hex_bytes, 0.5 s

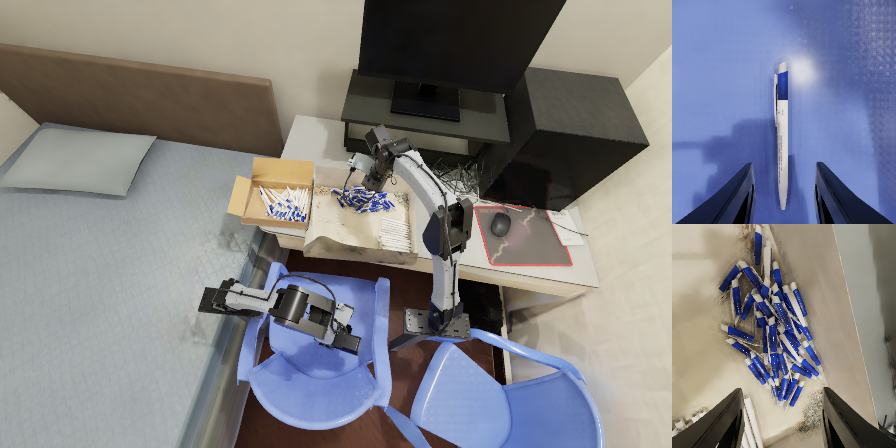R 137 787 601, -13 94 30, 44 -22 87, 50. L 41 1151 186, 23 90 36, 91 -7 -41, 39. Camera 1210, 2 87 48, 100 -2 0

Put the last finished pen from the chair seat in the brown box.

8038027FD8008008007CD7A27FD8F380180080198F
